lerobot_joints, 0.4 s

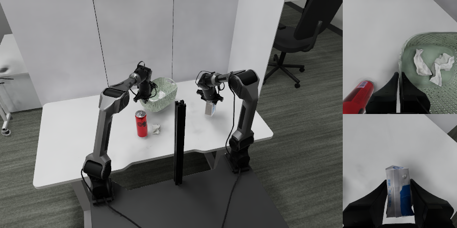R joints 18 96 -54 -38 48 87, 339 -303 115, 32 -36 -87, -71 -71 3, 40. L joints -34 124 -109 11 66 -73, 420 46 122, 25 0 -97, 55 -83 14, 3. Camera -672 180 1013, 72 -18 -67, -25 -97 0
{"right_j1.pos": 18.0, "right_j2.pos": 96.0, "right_j3.pos": -54.2, "right_j4.pos": -38.2, "right_j5.pos": 47.6, "right_j6.pos": 86.8, "right_grip.pos": 40, "left_j1.pos": -33.8, "left_j2.pos": 123.9, "left_j3.pos": -108.7, "left_j4.pos": 10.7, "left_j5.pos": 65.8, "left_j6.pos": -72.7, "left_grip.pos": 3}

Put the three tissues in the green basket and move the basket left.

{"right_j1.pos": 18.1, "right_j2.pos": 95.2, "right_j3.pos": -55.4, "right_j4.pos": -37.9, "right_j5.pos": 47.6, "right_j6.pos": 86.2, "right_grip.pos": 33, "left_j1.pos": -33.5, "left_j2.pos": 123.9, "left_j3.pos": -108.9, "left_j4.pos": 10.2, "left_j5.pos": 65.3, "left_j6.pos": -72.4, "left_grip.pos": 0}
